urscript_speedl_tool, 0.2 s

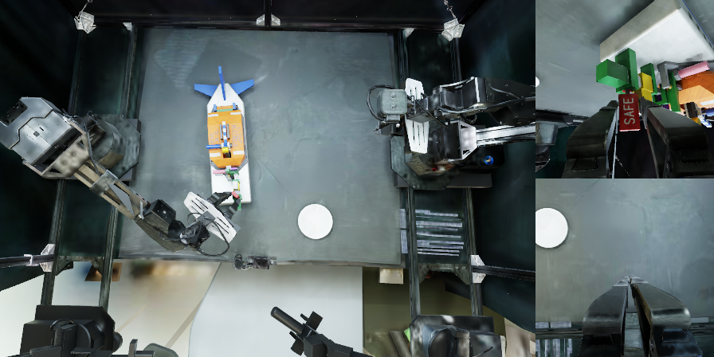R 253 708 239, -48 88 1, 2 1 100, 0. L -92 860 103, 41 77 49, -76 0 65, 19. Camera 963, 0 98 18, 100 0 0

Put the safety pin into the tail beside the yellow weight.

speedl(in_tool([0.000, 0.000, 0.000, 0.00, 0.00, 0.00]), a=5) # right
rq_move(253) # right
speedl(in_tool([-0.008, -0.015, -0.005, 0.06, 0.00, -0.03]), a=5) # left
rq_move(255) # left
